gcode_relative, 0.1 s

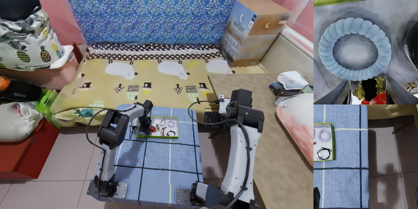R 273 -277 328, 49 -1 -87, 0 -100 1, 98. L 363 62 18, -4 -19 -98, 100 -2 -3, 37. Camera -93 -17 869, 63 3 -78, 8 -100 2

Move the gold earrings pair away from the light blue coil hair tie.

T2 G91 G1 X0.0 Y0.0 Z0.0 A0.0 B0.0 C0.0 S28.4
